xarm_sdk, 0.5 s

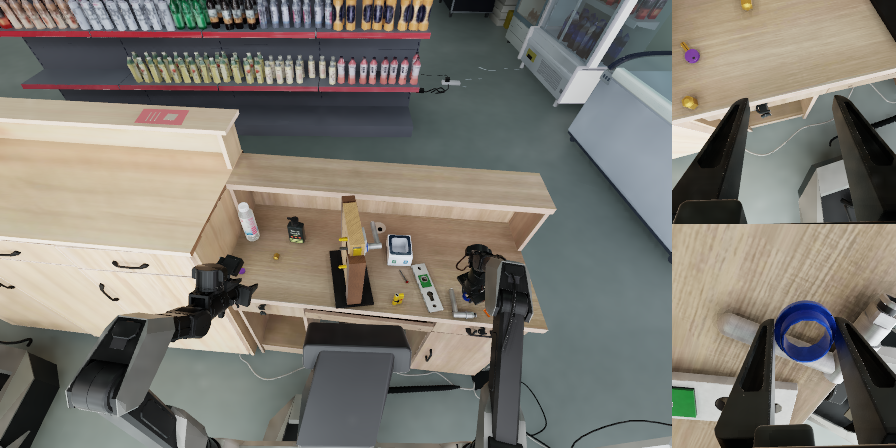R 444 -438 52, 8 -13 -99, -93 -37 -3, 32. L 367 263 259, 74 -23 -63, -31 -95 -2, 47. Camera -59 5 1013, 65 1 -76, 1 -100 0
right.set_servo_cartesian([443.9, -438.1, 52.1, -178.3, -8.8, -68.8])
right.set_gripper_position(258)
left.set_servo_cartesian([367.2, 262.9, 259.0, -178.6, -51.1, -18.9])
left.set_gripper_position(377)

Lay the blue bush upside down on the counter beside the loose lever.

right.set_servo_cartesian([450.0, -461.0, 40.0, -179.6, -13.7, -66.3])
right.set_gripper_position(0)
left.set_servo_cartesian([367.2, 263.3, 259.1, -178.4, -51.2, -18.9])
left.set_gripper_position(381)
